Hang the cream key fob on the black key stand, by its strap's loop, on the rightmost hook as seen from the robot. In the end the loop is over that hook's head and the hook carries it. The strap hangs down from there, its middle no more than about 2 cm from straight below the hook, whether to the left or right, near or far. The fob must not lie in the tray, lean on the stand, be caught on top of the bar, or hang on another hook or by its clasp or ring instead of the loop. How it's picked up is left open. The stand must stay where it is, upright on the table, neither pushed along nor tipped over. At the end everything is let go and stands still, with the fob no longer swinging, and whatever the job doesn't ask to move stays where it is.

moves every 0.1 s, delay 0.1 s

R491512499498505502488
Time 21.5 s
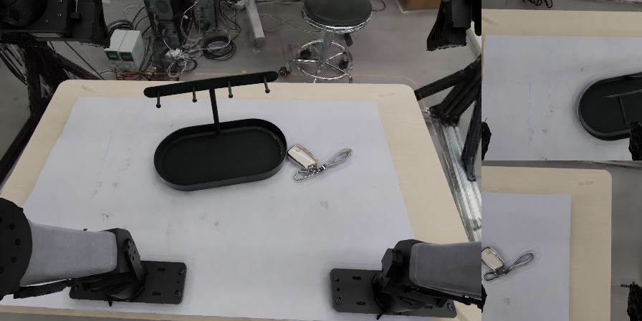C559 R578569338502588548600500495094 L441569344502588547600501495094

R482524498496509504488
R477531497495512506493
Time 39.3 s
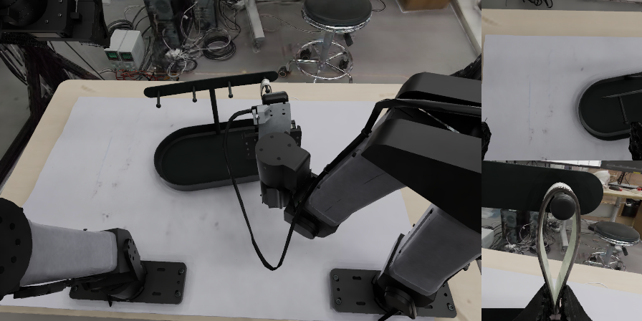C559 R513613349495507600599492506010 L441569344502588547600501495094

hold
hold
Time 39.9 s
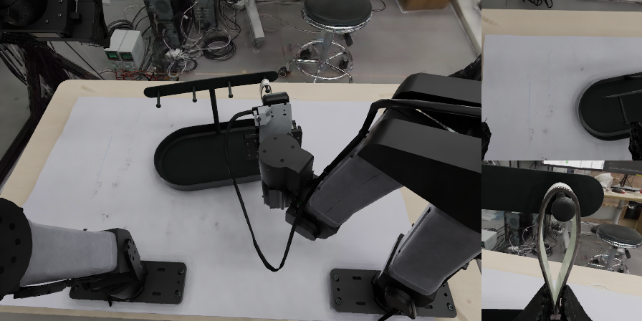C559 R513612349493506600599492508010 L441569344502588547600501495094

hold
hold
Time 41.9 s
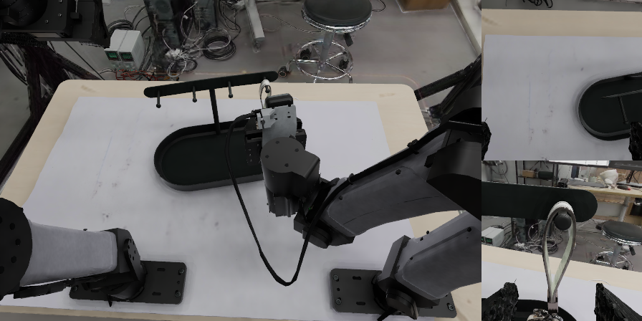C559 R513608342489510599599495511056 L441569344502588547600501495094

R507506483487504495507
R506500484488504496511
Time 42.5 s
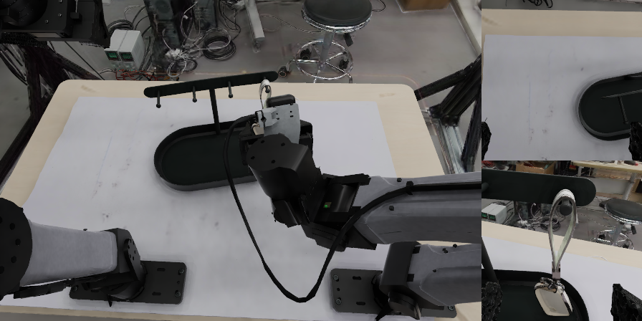C559 R513607336490526596599493513077 L441569344502588547600501495094

R509487483489504496509
R510484482488504495514
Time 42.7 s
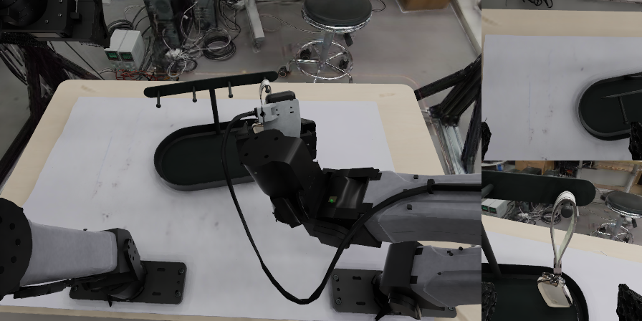C559 R513605334490532594599493513085 L441569344502588547600501495094

R510481481488504495509
R511486485491504496505
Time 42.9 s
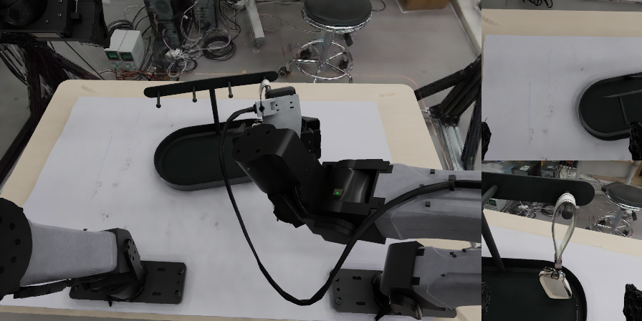C559 R513602332491537593599493512093 L441569344502588547600501495094

R512493489495503496500
R512499492497503497500
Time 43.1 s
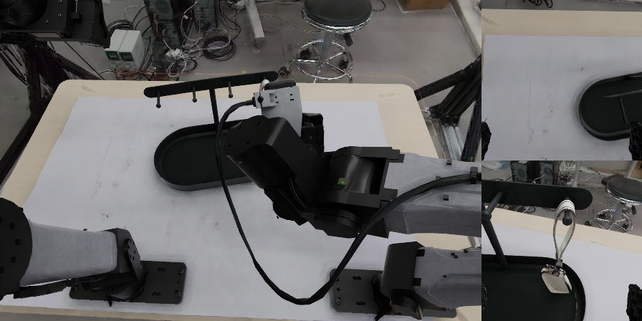C559 R514601331493540591599492512093 L441569344502588547600501495094

R508496494
R506493495
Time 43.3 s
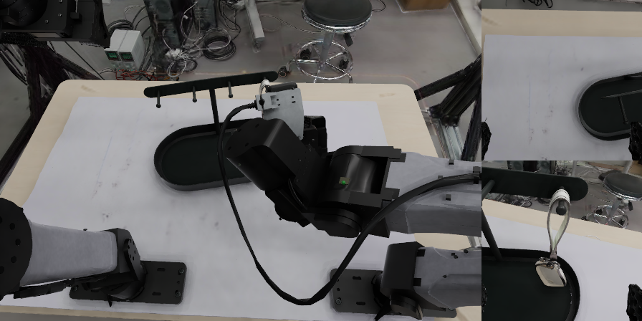C559 R515602330494542591599490511093 L441569344502588547600501495094

R505492496
R504491497
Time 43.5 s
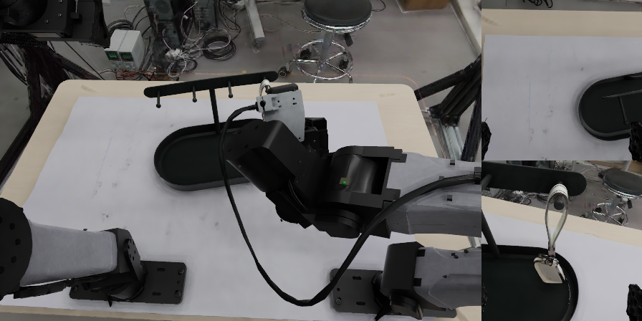C559 R515603329494542590599490511093 L441569344502588547600501495094

R503491499
R502493501
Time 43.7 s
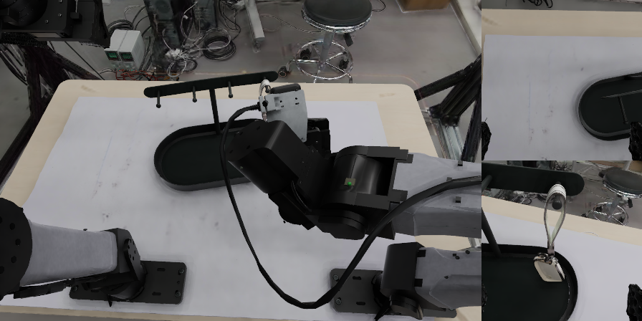C559 R516601329493542590599491511093 L441569344502588547600501495094

R502496501
R501498501
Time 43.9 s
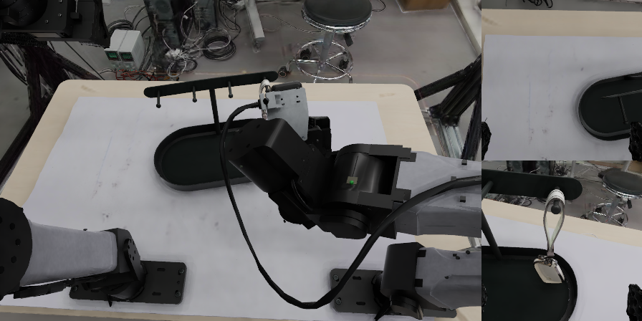C559 R516601329494542591599491510093 L441569344502588547600501495094

hold
hold
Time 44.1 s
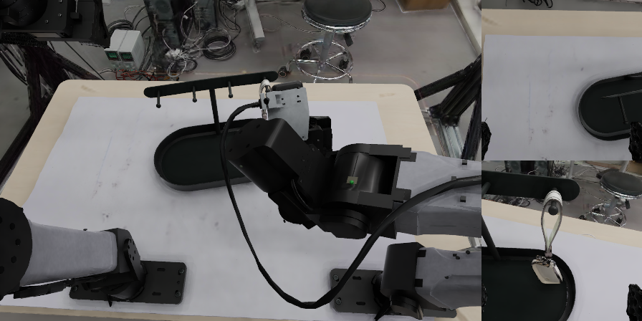C559 R516600329495541591599491510093 L441569344502588547600501495094

hold
hold
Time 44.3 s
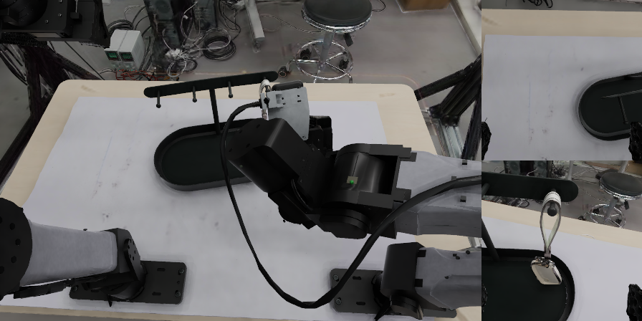C559 R516600329495541591599491510093 L441569344502588547600501495094

hold
hold
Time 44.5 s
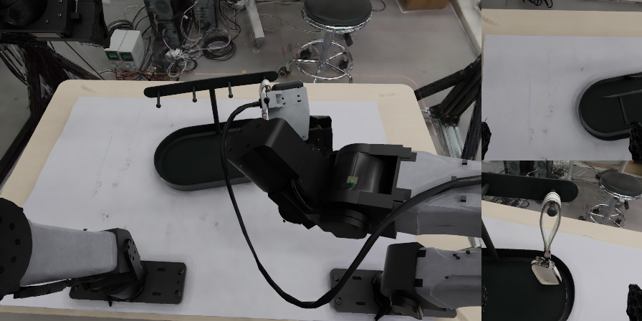C559 R516600329495541591599491510093 L441569344502588547600501495094

hold
hold
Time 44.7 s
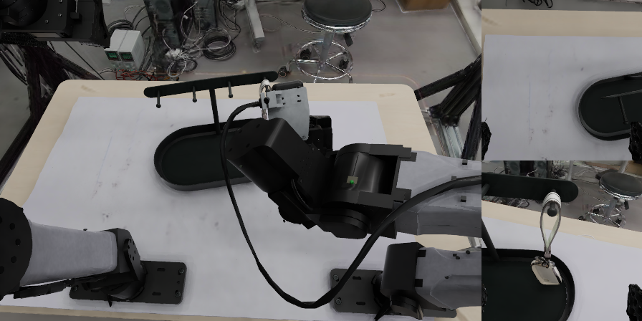C559 R516600329495541591599491510093 L441569344502588547600501495094

hold
hold
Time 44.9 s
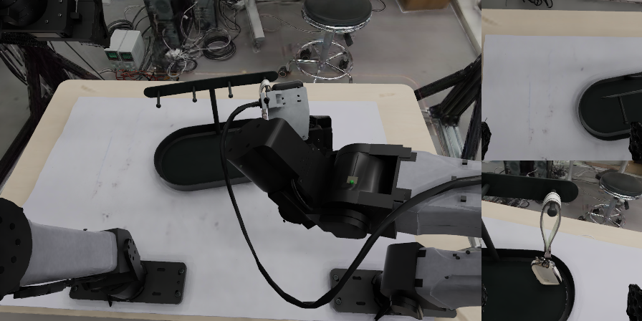C559 R516600329495541591599491510093 L441569344502588547600501495094

hold
hold
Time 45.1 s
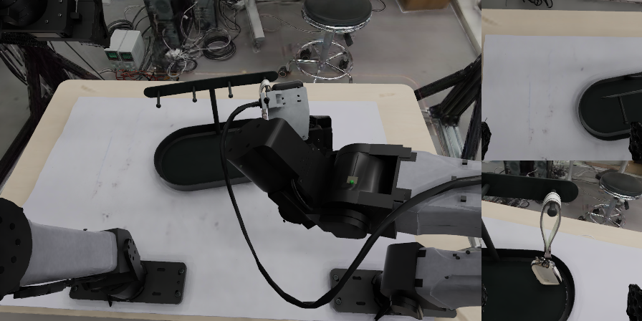C559 R516600329495541591599491510093 L441569344502588547600501495094

hold
hold
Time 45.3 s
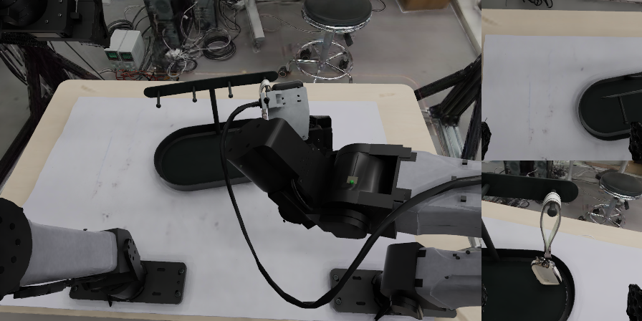C559 R516600329495541591599491510093 L441569344502588547600501495094

done
